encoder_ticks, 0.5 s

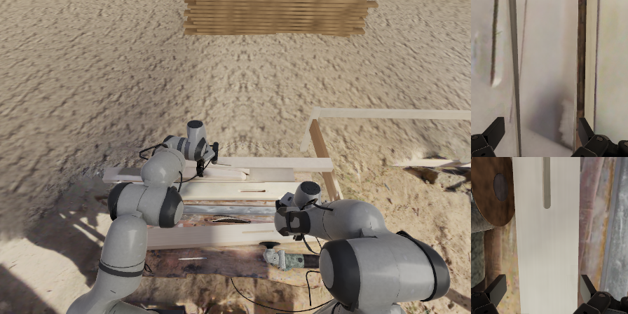R joints 31 -1 -30 -156 -3 154 -91, 399 -292 77, -1 0 -100, 100 7 -1, 88. L joints -14 48 4 -78 -3 126 79, 726 163 67, 0 0 -100, -100 0 0, 88. Camera -53 -33 1150, 63 1 -78, 3 -100 1
2403,2033,1708,276,2018,3797,1009,88,1892,2594,2090,1164,2016,3483,2952,88

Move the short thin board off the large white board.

2407,2059,1709,277,2050,3821,987,88,1894,2595,2087,1166,2018,3482,2952,88
